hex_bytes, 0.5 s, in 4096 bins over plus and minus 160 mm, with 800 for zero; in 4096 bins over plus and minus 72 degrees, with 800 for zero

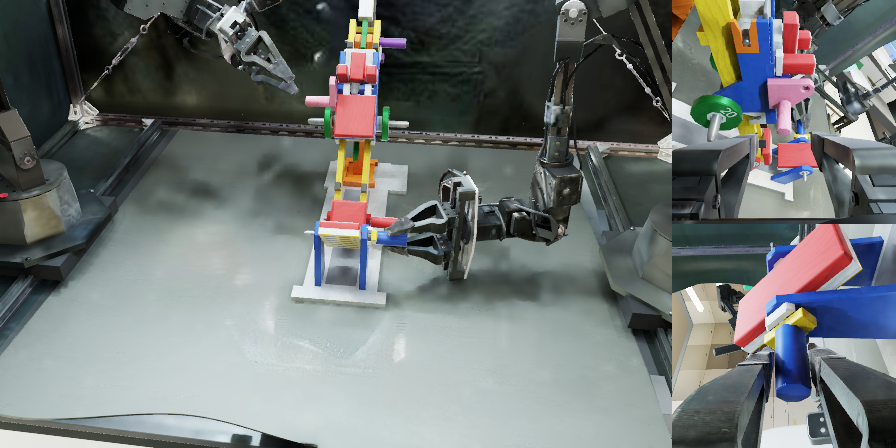R 77 503 709, -99 1 -13, 0 100 1, 17. L -69 366 922, 80 36 -48, -10 -71 -70, 39. Camera 587, 0 56 83, 100 0 0

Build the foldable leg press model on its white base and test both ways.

7F88007DD800800800FFF80080080080080080064B
